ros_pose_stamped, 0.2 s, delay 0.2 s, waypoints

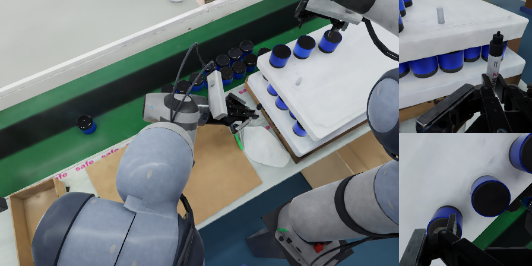R 458 -593 293, 1 0 -100, 77 64 1, 88. L 346 -322 179, -35 -87 -35, -93 37 0, 13. Camera 74 23 970, 35 -19 -92, -48 -88 0
right_pose: {position: {x: 0.4584, y: -0.5935, z: 0.2933}, orientation: {x: 0.426, y: 0.905, z: 0.001, w: 0.004}}
right_gripper: {position: 0.0879}
left_pose: {position: {x: 0.3459, y: -0.3216, z: 0.1785}, orientation: {x: 0.460, y: -0.679, z: 0.319, w: 0.475}}
left_gripper: {position: 0.0132}

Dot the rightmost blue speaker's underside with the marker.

right_pose: {position: {x: 0.4407, y: -0.6465, z: 0.3033}, orientation: {x: 0.451, y: 0.893, z: -0.002, w: 0.001}}
right_gripper: {position: 0.0878}
left_pose: {position: {x: 0.3466, y: -0.3209, z: 0.1793}, orientation: {x: 0.458, y: -0.678, z: 0.319, w: 0.478}}
left_gripper: {position: 0.0003}
